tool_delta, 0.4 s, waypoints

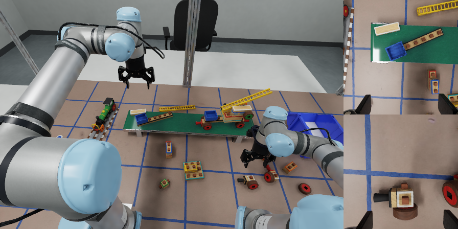R 404 788 386, 2 97 -23, 100 -2 2, 88. L -143 513 627, -2 100 2, 100 2 -2, 88. Camera 897, 1 74 67, 100 -1 0

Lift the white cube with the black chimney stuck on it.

R465498542501495499500
